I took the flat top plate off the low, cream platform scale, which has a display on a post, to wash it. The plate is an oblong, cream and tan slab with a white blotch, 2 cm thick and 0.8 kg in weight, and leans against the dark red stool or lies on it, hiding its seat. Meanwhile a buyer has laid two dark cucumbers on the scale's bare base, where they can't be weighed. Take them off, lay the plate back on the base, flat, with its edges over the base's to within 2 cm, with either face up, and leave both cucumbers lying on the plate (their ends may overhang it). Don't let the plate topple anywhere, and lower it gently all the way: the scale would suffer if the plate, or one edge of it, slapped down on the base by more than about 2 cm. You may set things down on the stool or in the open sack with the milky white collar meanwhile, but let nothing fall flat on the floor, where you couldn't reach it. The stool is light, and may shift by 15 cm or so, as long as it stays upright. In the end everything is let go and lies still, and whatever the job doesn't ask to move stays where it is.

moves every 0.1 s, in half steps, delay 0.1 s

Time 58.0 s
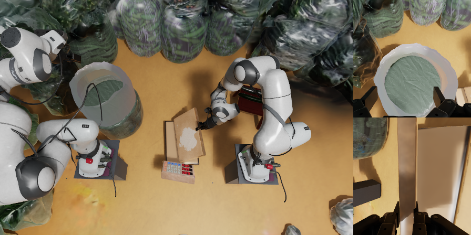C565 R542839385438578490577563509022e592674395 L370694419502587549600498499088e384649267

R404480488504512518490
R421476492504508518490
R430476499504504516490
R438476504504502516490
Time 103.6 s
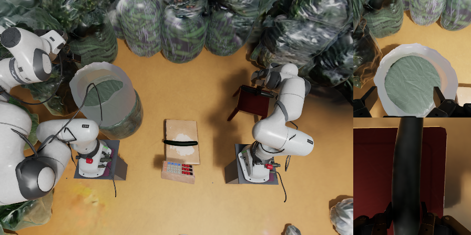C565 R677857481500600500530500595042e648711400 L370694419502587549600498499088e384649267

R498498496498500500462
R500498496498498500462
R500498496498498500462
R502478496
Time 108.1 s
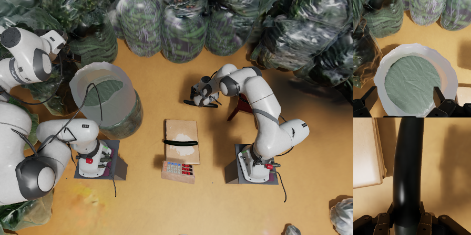C565 R549862447500600500512500599038e580700395 L370694419502587549600498499088e384649267

R360564330500490500490e399544422
R370564314502490500490e400544412
R381564305500490500490e404544405
R403558319500490500490e418542408
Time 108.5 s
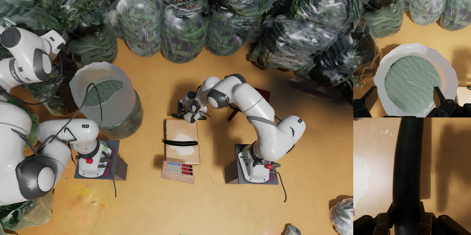C565 R526869420500600500505500600038e564704383 L370694419502587549600498499088e384649267

R433548358500492500490e440538426
R463536411e465530453
R488526463e488522481
R502518498
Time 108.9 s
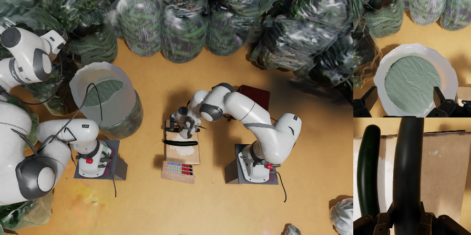C565 R514874396501600500500500600038e553707370 L370694419502587549600498499088e384649267

R507516511
R505514512
R502514504
R500514500
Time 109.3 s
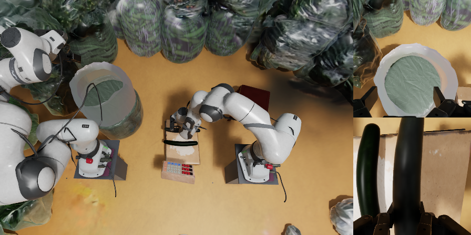C565 R515874397501600500500500600038e553707370 L370694419502587549600498499088e384649267

R498514498
R496514498
R494512499
R492508499
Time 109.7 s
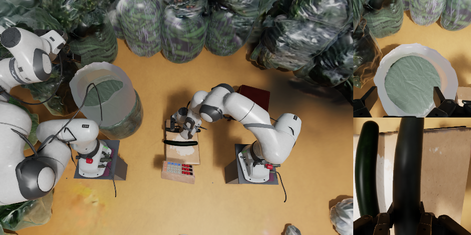C565 R516876397501600500501500600038e553708370 L370694419502587549600498499088e384649267

R492504501
R494500501
hold
hold
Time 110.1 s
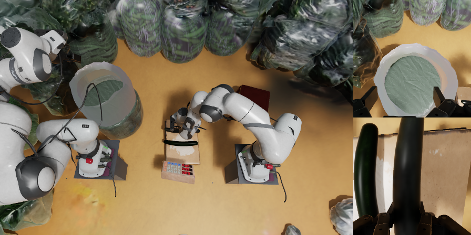C565 R515877397500600500501500600038e553710370 L370694419502587549600498499088e384649267

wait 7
R504516498
R504532498
R502550498
R498562502
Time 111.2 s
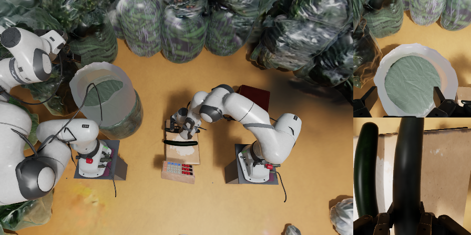C565 R515878396500600500501500600038e553711370 L370694419502587549600498499088e384649267

R496564504
R494558505
R492542505
R491534507
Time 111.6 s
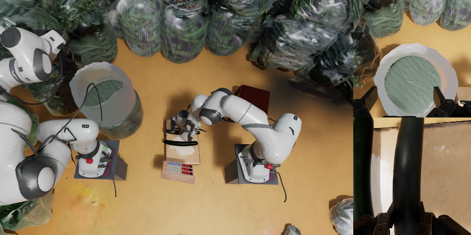C565 R516885396500600500501500600038e554718370 L370694419502587549600498499088e384649267

R491528507
R493526507
R494528505
R498528502
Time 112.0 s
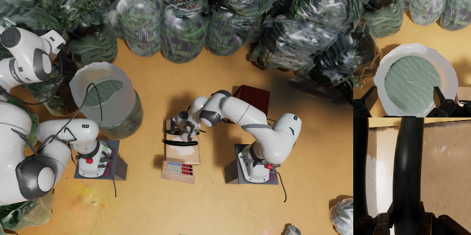C565 R515888396500600500501500600038e555722369 L370694419502587549600498499088e384649267

R498530502
R498524502
R498518502
R498512502
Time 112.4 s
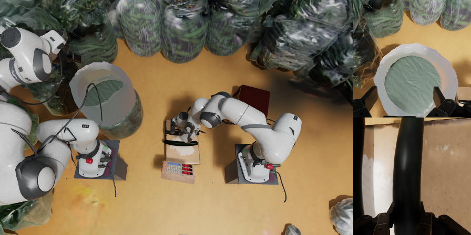C565 R515891396499600500501500600038e555725369 L370694419502587549600498499088e384649267

R498508502
R498506502
hold
hold
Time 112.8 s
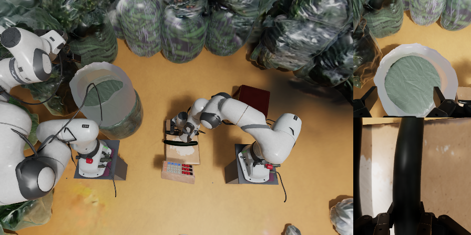C565 R515892397500600500501500600038e556726369 L370694419502587549600498499088e384649267

hold
R500500500500500500529
R500500500500500500528
R500500500500500500529
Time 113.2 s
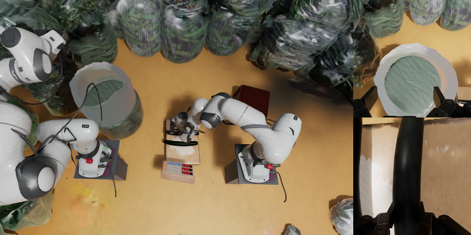C565 R515892397500600500501500600042e556726369 L370694419502587549600498499088e384649267

R502500498500500500521
R504478496500500500512
R506456495
R506410495
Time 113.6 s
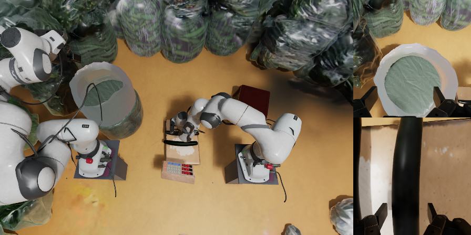C565 R514892397500600500501500600067e556725369 L370694419502587549600498499088e384649267

R506368495
R508332495
R511358491
R519348486
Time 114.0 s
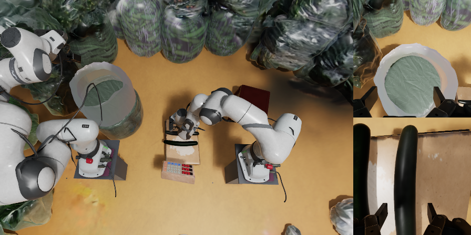C565 R512880399500600500501500600067e554715370 L370694419502587549600498499088e384649267

R526344481
R528330479
R526362481
R526354481
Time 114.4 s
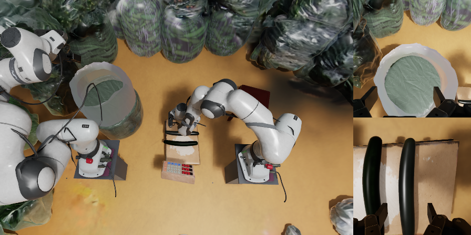C565 R512862399500600500501500600067e554697370 L370694419502587549600498499088e384649267

R530350479
R530354479
R528356479
R528392479
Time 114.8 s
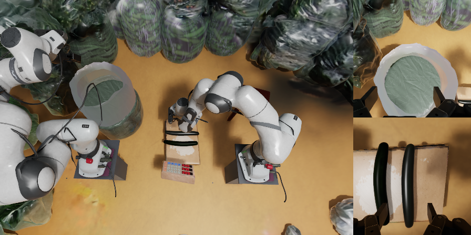C565 R511845399499600501501499600067e556681369 L370694419502587549600498499088e384649267

R528426479
R528458479
R524476481
R520484484
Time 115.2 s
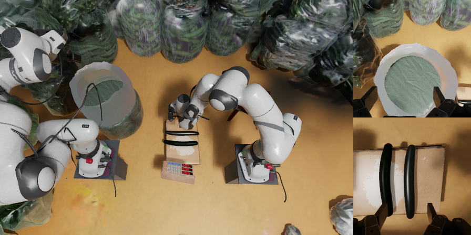C565 R513836398500600500501500600067e558672367 L370694419502587549600498499088e384649267

R515482488
R511482491
R506482495
R502486498
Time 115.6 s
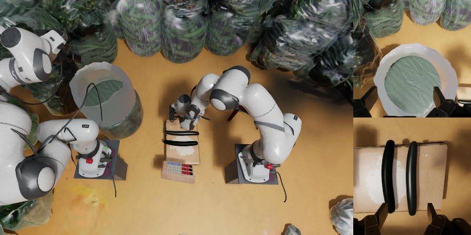C565 R515835397501600500501500600067e559670367 L370694419502587549600498499088e384649267

R500494500
hold
R498504502
R498506502
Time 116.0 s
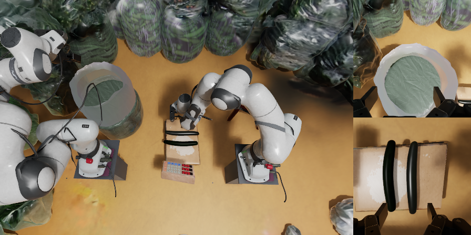C565 R515833397500600500501500600067e560668366 L370694419502587549600498499088e384649267

R496506502
R496506500
R496506500
R496506502
R496506502
R498506502
R498506502
R496506502
R496506502
R496504502
R496502502
hold
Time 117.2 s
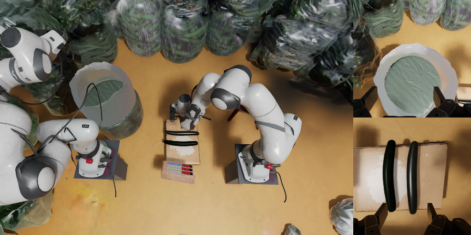C565 R515834397500600500501500600067e559669366 L370694419502587549600498499088e384649267

hold
hold
hold
hold
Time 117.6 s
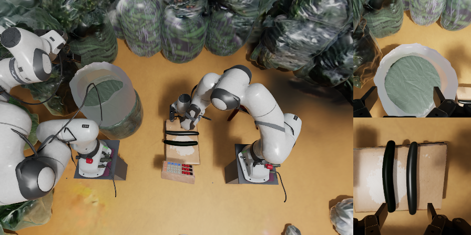C565 R515834397500600500501500600067e559669366 L370694419502587549600498499088e384649267

done
